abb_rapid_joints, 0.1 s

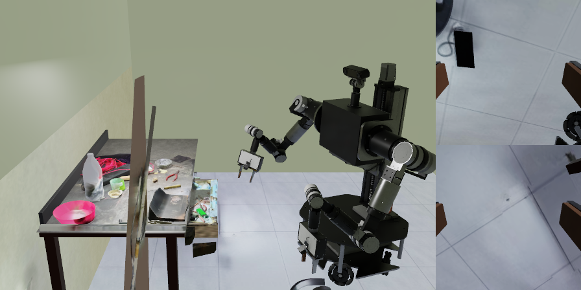R joints 114 -62 -92 -115 33 118 -26, 465 -461 -215, 28 1 -96, 64 -75 18, 74. L joints -115 -87 104 -109 -12 130 -19, 562 469 -189, 2 -2 -100, 0 -100 2, 74. Torso joints 241. Base. Camera 1392 1743 873, -30 -89 -34, -95 32 0
T_ROB_R: MoveAbsJ [114.1,-61.9,-92.1,-114.6,33.0,117.9,-26.2], vmax, fine, tool0;
T_ROB_R: g_MoveTo 74.0;
T_ROB_L: MoveAbsJ [-114.6,-86.7,103.7,-108.5,-12.2,129.9,-19.3], vmax, fine, tool0;
T_ROB_L: g_MoveTo 74.0;
Set_torso [241.1];
Set_base [0.0,0.0,0.0];

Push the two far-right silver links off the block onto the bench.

Set_torso [255.1];
